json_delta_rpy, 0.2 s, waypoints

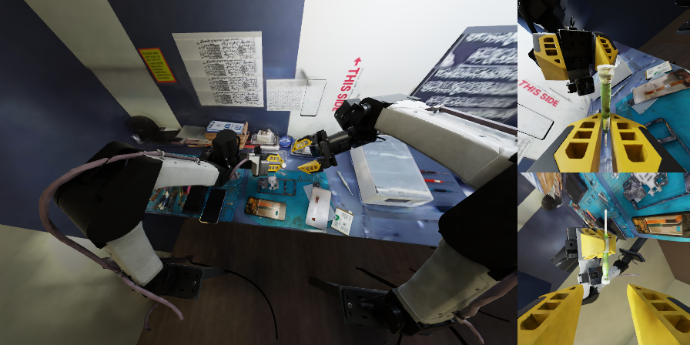R 348 -68 205, -21 89 -39, -65 -43 -62, 49. L 361 -16 158, 4 -100 -8, -75 3 -66, 7. Camera 76 5 554, 52 10 -85, 10 -99 -5

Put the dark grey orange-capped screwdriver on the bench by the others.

{"right": {"position": {"x": -0.2, "y": 2.0, "z": -2.0}, "rotation": {"roll": -0.1, "pitch": -0.5, "yaw": 0.0}, "grip": 0.54}, "left": {"position": {"x": 0.2, "y": 0.1, "z": -0.3}, "rotation": {"roll": 0.3, "pitch": 0.5, "yaw": 0.7}, "grip": 0.00}}
